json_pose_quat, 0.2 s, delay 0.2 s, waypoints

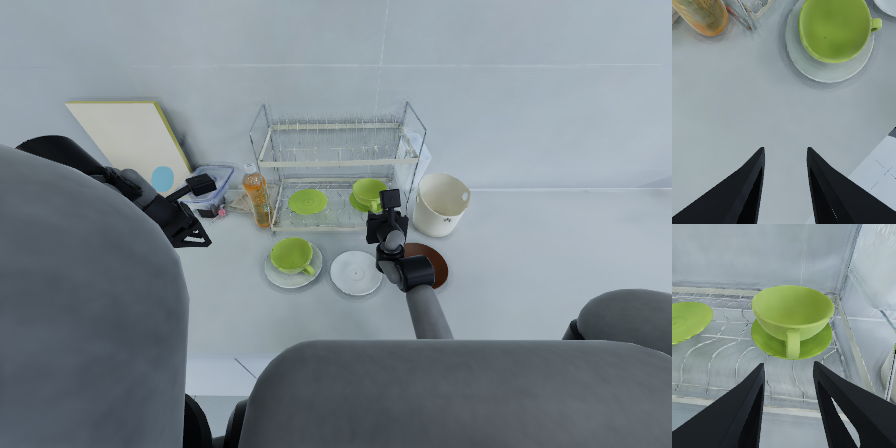R 543 -50 110, 96 15 -25, 16 -99 1, 38. L 400 355 171, 21 -31 -93, -74 -67 7, 34. Base. Camera 63 61 563, 70 1 -72, 0 -100 0
{"right": {"position": [0.543, -0.050, 0.110], "rotation": [0.044, -0.788, -0.068, -0.610], "gripper": 0.038}, "left": {"position": [0.400, 0.355, 0.171], "rotation": [0.105, 0.901, -0.389, 0.160], "gripper": 0.034}, "base": [0.000, 0.000, 0.000]}

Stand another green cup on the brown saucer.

{"right": {"position": [0.545, -0.053, 0.110], "rotation": [0.041, -0.789, -0.061, -0.610], "gripper": 0.040}, "left": {"rotation": [0.109, 0.901, -0.388, 0.162], "gripper": 0.035}}
